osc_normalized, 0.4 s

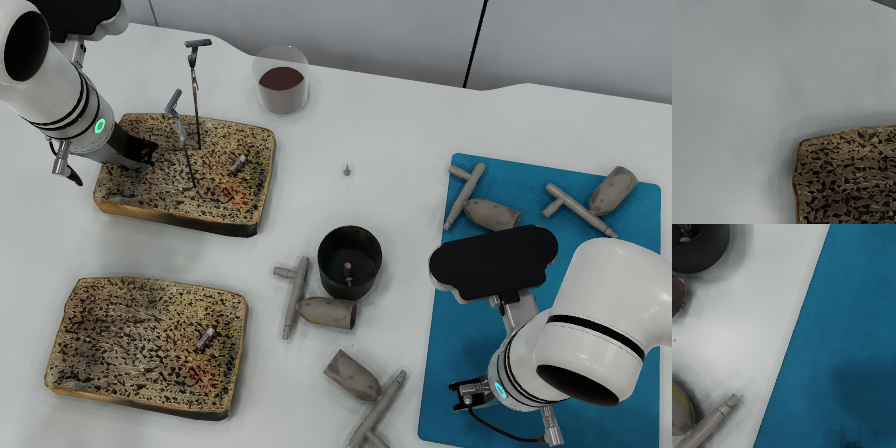R 313 -100 20, 10 4 -99, 35 -94 0, 2. L 482 307 49, 26 0 -97, 1 -100 0, 6. Camera 114 10 775, 42 8 -90, 19 -98 0

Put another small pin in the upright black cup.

[0.118, 0.149, 0.214, -0.007, 0.000, -0.054, 1.00, 0.000, 0.000, 0.000, 0.004, 0.000, 0.000, 1.00]
